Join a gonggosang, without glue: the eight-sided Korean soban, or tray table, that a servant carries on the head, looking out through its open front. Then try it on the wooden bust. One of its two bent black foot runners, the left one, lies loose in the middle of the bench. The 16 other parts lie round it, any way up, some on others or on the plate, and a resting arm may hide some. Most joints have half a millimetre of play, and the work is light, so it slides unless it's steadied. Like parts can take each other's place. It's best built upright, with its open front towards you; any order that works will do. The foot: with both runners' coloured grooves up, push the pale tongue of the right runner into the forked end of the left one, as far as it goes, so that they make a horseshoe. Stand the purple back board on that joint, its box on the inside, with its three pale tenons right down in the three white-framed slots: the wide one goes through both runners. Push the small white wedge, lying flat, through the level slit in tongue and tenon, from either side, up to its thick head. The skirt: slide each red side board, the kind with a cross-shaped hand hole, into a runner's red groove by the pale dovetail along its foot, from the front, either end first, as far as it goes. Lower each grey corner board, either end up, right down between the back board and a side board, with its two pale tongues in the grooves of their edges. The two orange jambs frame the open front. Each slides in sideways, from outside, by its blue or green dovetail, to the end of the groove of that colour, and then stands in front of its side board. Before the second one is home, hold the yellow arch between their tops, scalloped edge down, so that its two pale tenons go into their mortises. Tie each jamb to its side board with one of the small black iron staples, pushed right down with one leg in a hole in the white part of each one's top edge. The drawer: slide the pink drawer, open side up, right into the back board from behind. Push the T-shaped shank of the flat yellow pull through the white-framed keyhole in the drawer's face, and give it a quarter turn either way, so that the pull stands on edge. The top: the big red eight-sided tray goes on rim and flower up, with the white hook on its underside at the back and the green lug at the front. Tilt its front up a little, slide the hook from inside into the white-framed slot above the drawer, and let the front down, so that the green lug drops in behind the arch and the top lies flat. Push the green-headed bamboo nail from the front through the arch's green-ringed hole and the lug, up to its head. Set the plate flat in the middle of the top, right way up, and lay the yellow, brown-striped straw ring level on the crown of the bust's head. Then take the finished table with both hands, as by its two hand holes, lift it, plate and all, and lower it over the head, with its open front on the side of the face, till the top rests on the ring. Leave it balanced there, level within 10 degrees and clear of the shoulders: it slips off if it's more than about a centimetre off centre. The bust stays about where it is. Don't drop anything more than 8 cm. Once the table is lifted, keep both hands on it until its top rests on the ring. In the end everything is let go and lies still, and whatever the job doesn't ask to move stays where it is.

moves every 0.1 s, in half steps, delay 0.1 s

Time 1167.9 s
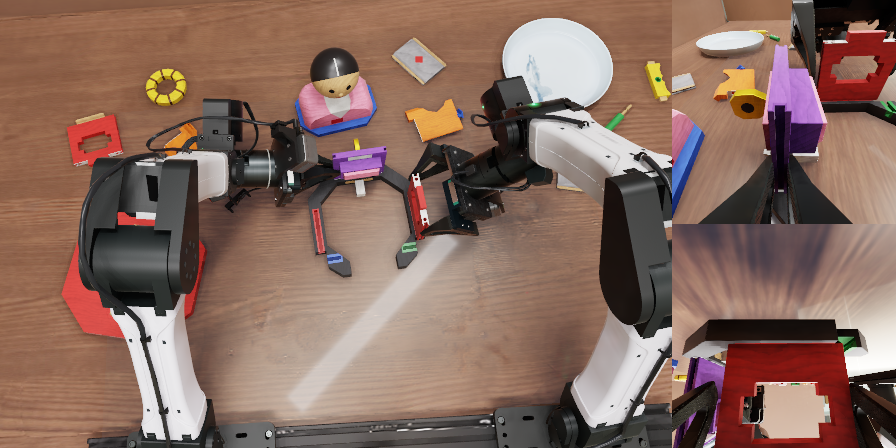C571 R528701325431572489518502402087 L496701339595530510510503401009

R497500520
R498500522
R498500516
R500500510
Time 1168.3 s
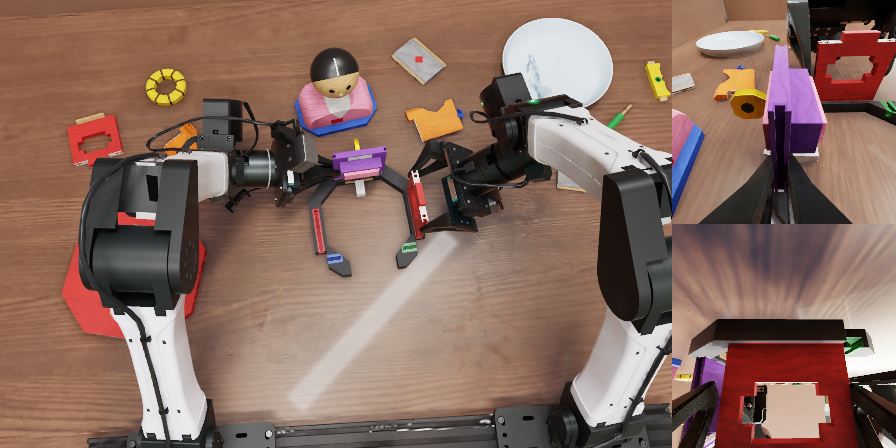C571 R528701327431572489518503402087 L496701339595530510510503401009

R501500506
hold
hold
hold
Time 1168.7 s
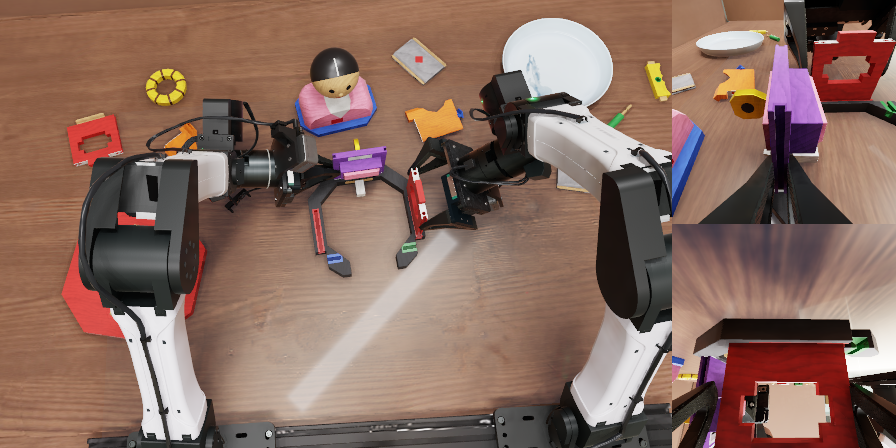C571 R528701327431572490518503402087 L496701339595530510510503401009

R500502500501502498507 L504488508504502498528
R500502500501502498506 L504476514508504496528
R509490505504502501500 L489472520509502495520
R515478507504504501500 L473466524514500496500
R518474506504504501500 L467466519514500496500
